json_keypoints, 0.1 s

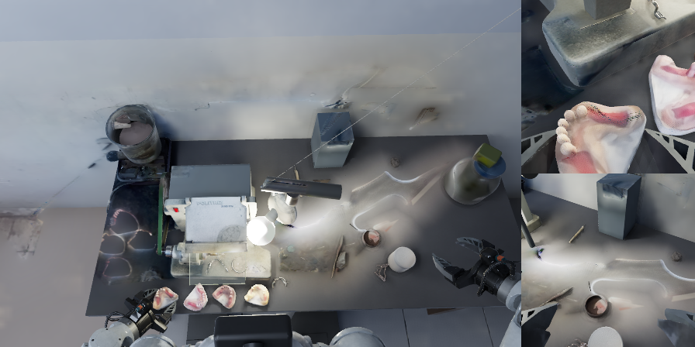R 260 -504 298, 69 41 -59, 50 -87 -1, 79. L 192 287 34, 60 -41 -69, -57 -82 -1, 62. Camera 32 -14 1251, 44 -1 -90, -2 -100 0
{"right": {"points": [176.8, -552.8, 369.3, 235.6, -461.0, 298.8, 284.7, -546.7, 297.5]}, "left": {"points": [120.6, 336.0, 117.1, 168.6, 253.3, 33.8, 215.6, 320.6, 34.6]}}

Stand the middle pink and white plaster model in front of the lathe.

{"left": {"points": [124.9, 332.8, 108.7, 184.2, 267.0, 25.2, 207.5, 300.5, 25.4]}}
